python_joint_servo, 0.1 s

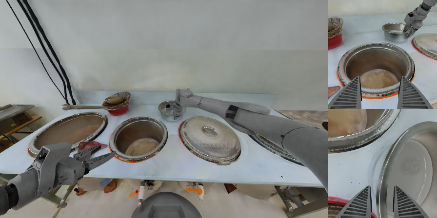R joints 21 -22 -80 -74 -16 -45 59, 733 -73 72, 46 4 -89, 88 9 46, 47. L joints 125 8 -62 -164 -45 35 -33, 307 302 195, 80 -30 -53, -35 -94 0, 84. Base. Camera 49 24 605, 84 0 -55, 1 -100 0
right.servo_j([0.360, -0.384, -1.390, -1.288, -0.285, -0.780, 1.036])
right.gripper.move(0.047)
left.servo_j([2.181, 0.140, -1.089, -2.863, -0.787, 0.617, -0.575])
left.gripper.move(0.084)
base.move(0.000, 0.000, 0.000)

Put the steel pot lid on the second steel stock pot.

right.servo_j([0.361, -0.384, -1.388, -1.288, -0.285, -0.780, 1.036])
right.gripper.move(0.048)
left.gripper.move(0.086)
